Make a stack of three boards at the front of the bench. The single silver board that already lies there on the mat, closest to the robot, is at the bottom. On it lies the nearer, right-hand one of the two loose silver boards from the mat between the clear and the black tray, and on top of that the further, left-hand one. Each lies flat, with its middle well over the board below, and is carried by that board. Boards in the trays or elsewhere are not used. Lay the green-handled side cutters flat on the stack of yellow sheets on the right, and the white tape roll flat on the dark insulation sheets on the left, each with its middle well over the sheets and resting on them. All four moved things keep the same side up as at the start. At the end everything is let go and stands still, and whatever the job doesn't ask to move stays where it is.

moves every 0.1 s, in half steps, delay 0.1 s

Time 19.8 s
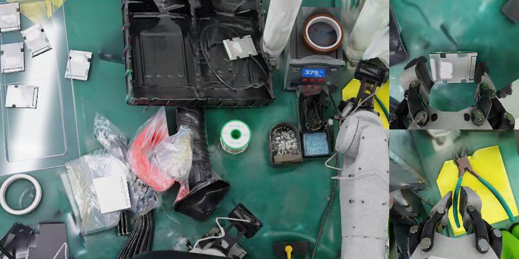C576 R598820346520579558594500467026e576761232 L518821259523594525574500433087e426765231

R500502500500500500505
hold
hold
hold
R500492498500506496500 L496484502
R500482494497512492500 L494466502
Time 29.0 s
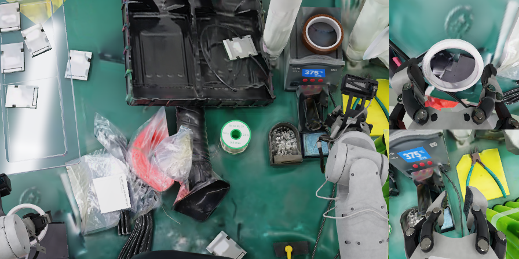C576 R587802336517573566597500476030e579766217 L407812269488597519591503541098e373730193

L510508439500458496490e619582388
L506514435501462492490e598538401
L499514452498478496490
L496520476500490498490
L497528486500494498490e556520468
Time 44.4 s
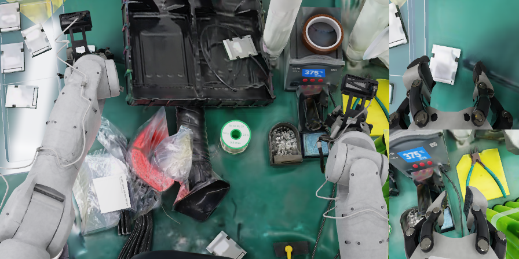C576 R587802336517573566597500476030e579766216 L435818376480580556597509523069e431742268

L500498504
hold
hold
hold
L496508500
L494516500
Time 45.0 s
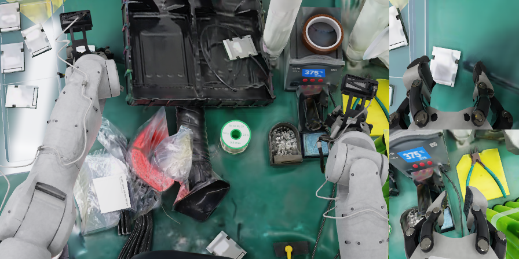C576 R587802336517573566597500476030e579766216 L435818377479579557597509522069e431741268

L484514497
L474506494
L474508496
L482516493
L494516496
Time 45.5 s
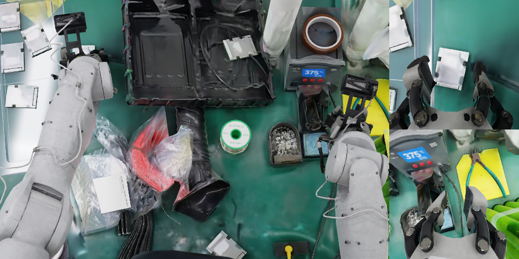C576 R587802336517573566597500476030e579766216 L431821376479580557597509522069e431741268

L500514498
L502512500
L502510498
L500504498500498498460
L500504498500498500460
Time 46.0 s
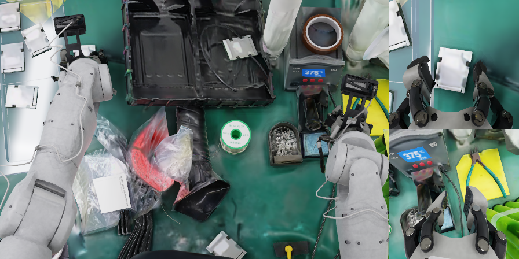C576 R587802336517573566597500476030e579766216 L431823376479579557597509522058e432740269

L500504496500498500460
L500504496498498500460
L500504496498500500460
L499490492
L503476488
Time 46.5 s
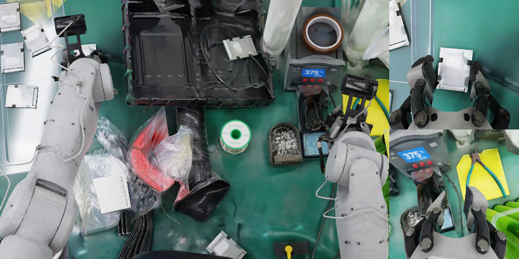C576 R587802336517573566597500476030e579766216 L431822375479580556597509523058e431741268

L501464492
L503460492
L500474496
L500490500
hold
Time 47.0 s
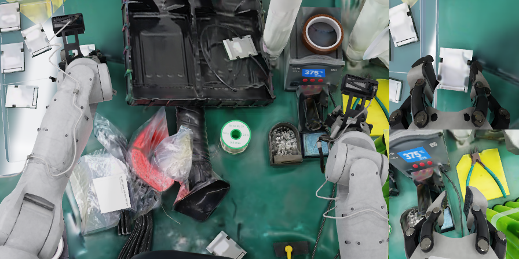C576 R587802336517573566597500476030e579766216 L431816373479580557597509523058e425745264

hold
L498498502
L498498502
hold
L498496502
L500496502
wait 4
L503488488
L505478478500502500490
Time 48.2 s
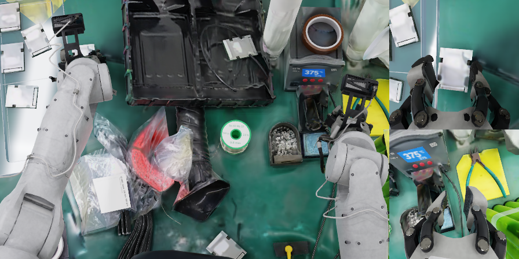C576 R587802336517573566597500476030e579766216 L432815373479580556597509523058e423746262

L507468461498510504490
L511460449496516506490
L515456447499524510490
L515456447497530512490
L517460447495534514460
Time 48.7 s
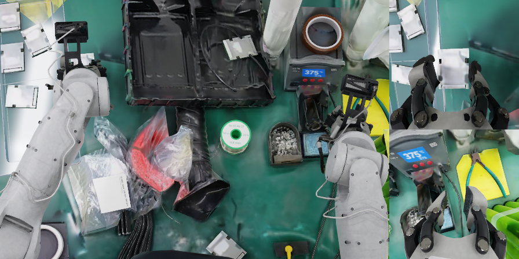C576 R587802336517573566597500476030e579766216 L434804361483580557598516507034e412750255

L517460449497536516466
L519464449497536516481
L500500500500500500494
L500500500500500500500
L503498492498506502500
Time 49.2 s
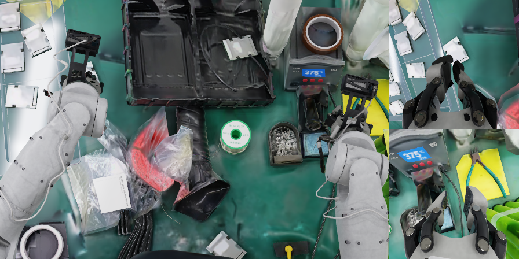C576 R587802336517573566597500476030e579766216 L437799355486580559597524490000e403749251

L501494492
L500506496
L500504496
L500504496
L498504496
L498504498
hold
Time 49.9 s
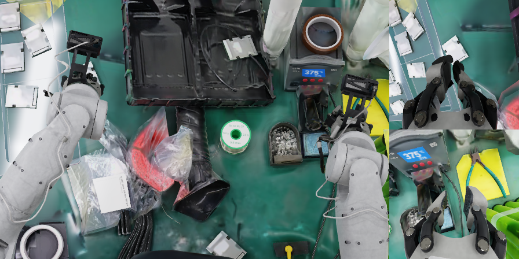C576 R587802336517573566597500476030e579766216 L437798354487580559596524488000e403749251

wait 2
L496512506496494496540
L493522513494488494540
L489526519489476489540
L489528521487470485536
L487532523487468483523
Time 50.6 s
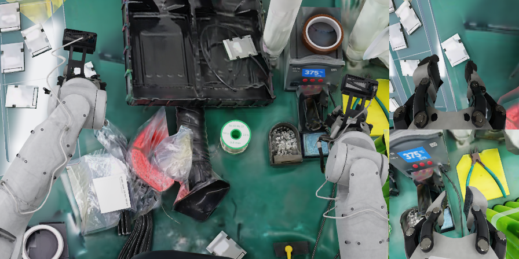C576 R587802336517573566597500476030e579766216 L435804356485585551598518500053e409749255

L487536523487466483511
L491538523485466483500
L497536522485468485500
L499518514491480491500
L509514509495484492500
